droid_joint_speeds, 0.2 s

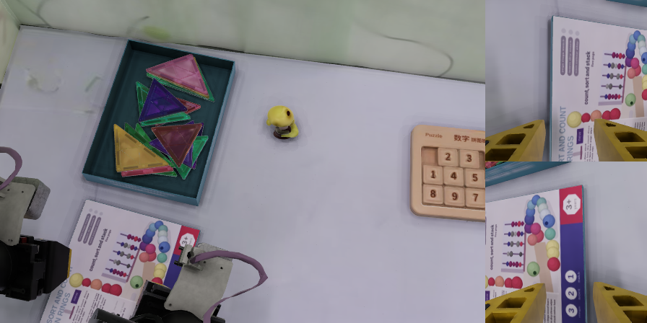R joints 77 95 54 -28 28 86, 153 93 62, 53 21 -82, -14 -93 -33, 33. L joints 31 63 35 -55 26 32, 184 256 70, 32 -32 -89, -10 -95 31, 34. Camera 56 -2 817, 35 4 -94, 11 -99 0

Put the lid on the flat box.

[0.00, 0.02, -0.01, 0.04, 0.00, 0.00, 0.64, 0.15, -0.02, -0.10, 0.04, 0.08, 0.15, 0.64]
